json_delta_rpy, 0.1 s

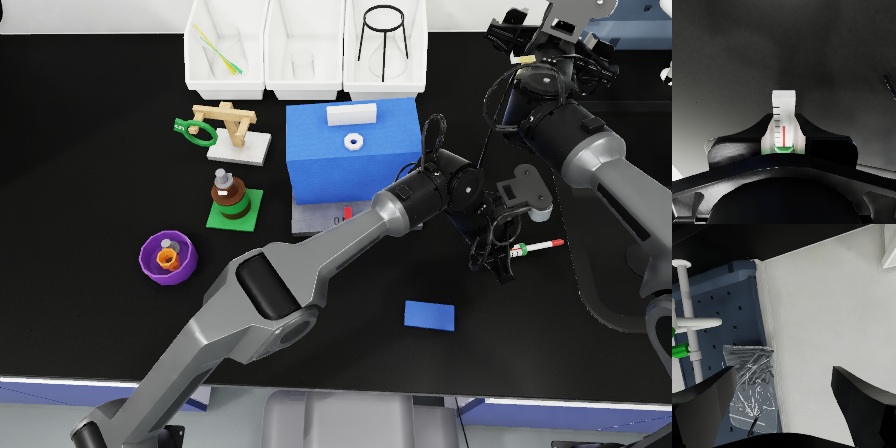R 528 -252 275, 90 -35 -27, 40 91 13, 86. L 305 -209 50, -1 -50 -86, 97 19 -13, 15. Camera -9 4 697, 48 6 -87, 4 -100 -4

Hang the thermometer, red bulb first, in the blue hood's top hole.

{"left": {"position": {"x": -7.2, "y": 9.4, "z": 1.2}, "rotation": {"roll": -0.5, "pitch": 6.5, "yaw": 3.9}, "grip": 0.00}}
